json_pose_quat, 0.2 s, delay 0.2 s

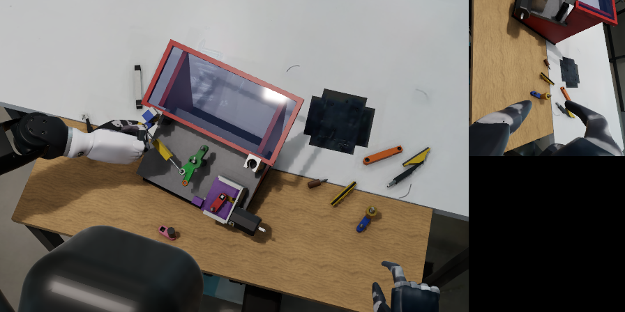R 322 -296 219, 63 49 -60, 71 -4 71, 36, tips 2 87 169, 1 142 182, -12 97 120, -32 101 120, -51 103 119. L 485 212 162, 93 -10 -34, -23 -91 -35, 8, tips -13 113 154, -13 151 159, 5 116 106, 20 117 104, 41 119 105. Camera -16 -147 1315, 39 13 -91, 31 -95 0
{"right": {"position": [0.322, -0.296, 0.219], "rotation": [0.094, 0.576, 0.685, 0.436], "gripper": 0.036, "thumb": [0.002, 0.087, 0.169], "index": [0.001, 0.142, 0.182], "middle": [-0.012, 0.097, 0.120], "ring": [-0.032, 0.101, 0.120], "little": [-0.051, 0.103, 0.119]}, "left": {"position": [0.485, 0.212, 0.162], "rotation": [0.076, -0.796, 0.198, -0.567], "gripper": 0.008, "thumb": [-0.013, 0.113, 0.154], "index": [-0.013, 0.151, 0.159], "middle": [0.005, 0.116, 0.106], "ring": [0.020, 0.117, 0.104], "little": [0.041, 0.119, 0.105]}}

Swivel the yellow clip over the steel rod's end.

{"right": {"rotation": [0.094, 0.576, 0.685, 0.437], "gripper": 0.040, "thumb": [0.001, 0.088, 0.169], "index": [0.001, 0.141, 0.182]}, "left": {"position": [0.485, 0.211, 0.163], "rotation": [0.056, -0.750, 0.332, -0.569], "gripper": 0.000}}
